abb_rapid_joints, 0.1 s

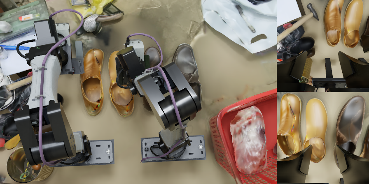R joints 26 100 29 14 7 21, 278 -23 134, 54 12 -83, 7 -99 -10, 64. L joints 10 83 51 -39 3 10, 272 191 251, 33 0 -94, -1 -100 0, 87. Camera -80 -31 1245, 26 -1 -97, -5 -100 0
T_ROB_R: MoveAbsJ [26.2,100.0,28.5,14.4,7.3,21.5], vmax, fine, tool0;
T_ROB_R: g_MoveTo 64.5;
T_ROB_L: MoveAbsJ [9.7,83.3,51.2,-38.8,3.2,9.6], vmax, fine, tool0;
T_ROB_L: g_MoveTo 86.9;

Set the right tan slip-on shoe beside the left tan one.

T_ROB_R: MoveAbsJ [23.7,83.7,31.7,-10.0,5.3,19.5], vmax, fine, tool0;
T_ROB_R: g_MoveTo 87.0;
T_ROB_L: g_MoveTo 87.0;
